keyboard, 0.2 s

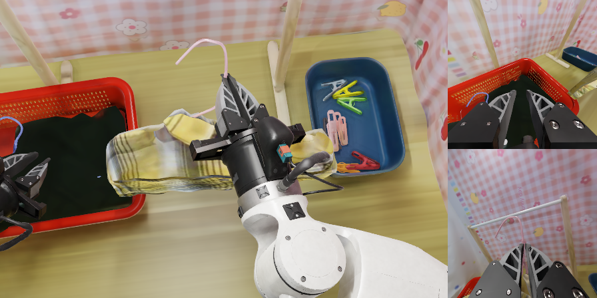R 1 645 335, -31 4 95, 91 30 29, 5. L -304 864 307, 38 58 72, 89 -2 -45, 20. Camera 1057, 0 93 36, 100 0 0

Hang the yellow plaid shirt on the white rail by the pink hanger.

R> a13 r26 w23 i11 e8 x5 L> x1
